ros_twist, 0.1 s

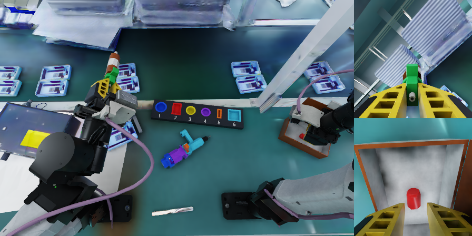R 205 -432 43, 3 -2 -100, 85 -53 4, 25. L 261 150 251, 99 -13 9, -3 -71 -71, 12. Camera 22 2 590, 41 -1 -91, -2 -100 0

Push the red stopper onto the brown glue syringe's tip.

right_twist: {linear: {x: 0.000, y: -0.006, z: -0.027}, angular: {x: 0.00, y: 0.00, z: 0.00}}
right_gripper: {position: 0.026}
left_twist: {linear: {x: 0.000, y: 0.000, z: 0.000}, angular: {x: 0.00, y: 0.00, z: 0.00}}
left_gripper: {position: 0.000}
